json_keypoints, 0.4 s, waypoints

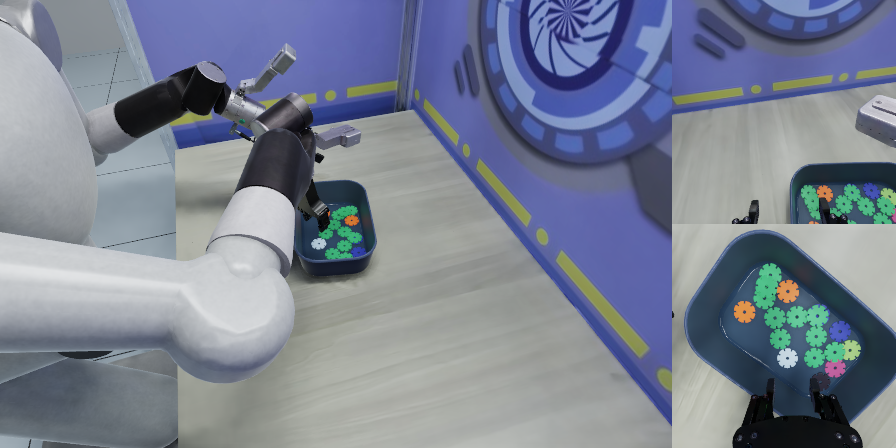R 419 80 92, 18 10 -98, 49 -87 0, 40. L 460 229 163, 80 -13 -58, -16 -99 -1, 69. Camera 319 -512 681, 17 68 -71, 97 -26 -2
{"right": {"points": [397.9, 67.8, 209.1, 404.7, 106.3, 91.8, 433.7, 54.3, 91.6]}, "left": {"points": [364.0, 244.2, 232.8, 453.1, 185.0, 162.4, 467.6, 273.2, 163.3]}}

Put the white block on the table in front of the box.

{"right": {"points": [397.0, 78.3, 199.0, 403.8, 115.0, 81.2, 432.6, 63.6, 81.5]}}
